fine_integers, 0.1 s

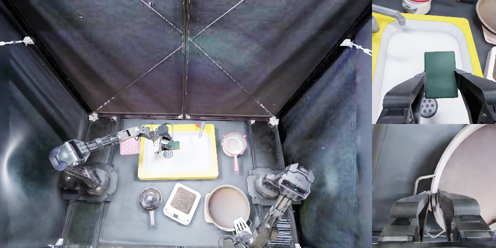R -213 -285 45, 26 11 -96, 87 39 28, 8. L 178 57 169, -6 -81 -58, -99 -3 14, 34. Camera -226 2 1241, 45 -1 -90, 2 -100 2
-21264,-28463,4486,16086,24882,3560,847,17810,5727,16947,16966,-15382,7256,3419

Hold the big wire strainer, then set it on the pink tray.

-20606,-28511,3637,15909,24678,3629,0,17672,1771,13438,17746,-16445,7834,0
